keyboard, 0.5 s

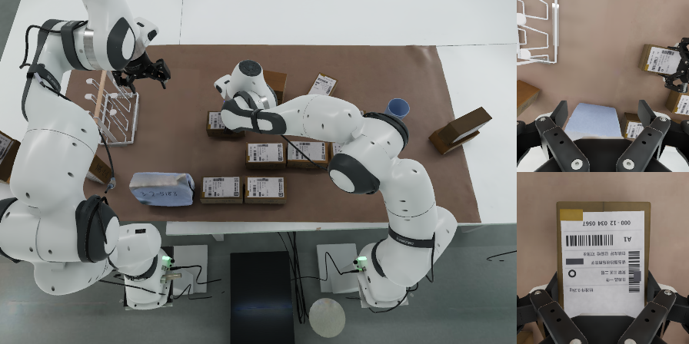R -137 1103 644, -31 95 0, 1 0 100, 85. L -338 818 598, 0 100 -1, 99 0 17, 88. Camera 1135, -1 93 37, 100 1 0

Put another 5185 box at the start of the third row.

R> x40
